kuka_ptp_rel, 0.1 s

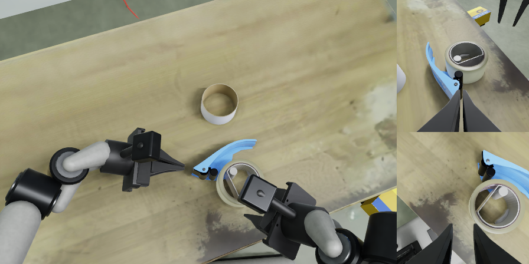R joints -3 31 -45 -149 27 86 5, 303 46 125, 28 50 -82, 86 -51 -2, 21. L joints -24 65 -41 -90 36 -24 -73, 392 173 110, -10 -90 -42, -99 10 2, 3. Camera 252 166 726, 32 -5 -95, -7 -100 4

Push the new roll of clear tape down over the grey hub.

R: PTP_REL {A1 -0.01, A2 -0.04, A3 -0.03, A4 0.10, A5 -0.13, A6 -0.09, A7 -0.13}
R: GRIP(21.8)
L: PTP_REL {A1 -0.02, A2 -0.05, A3 0.00, A4 0.01, A5 -0.01, A6 0.04, A7 0.00}
L: GRIP(2.6)
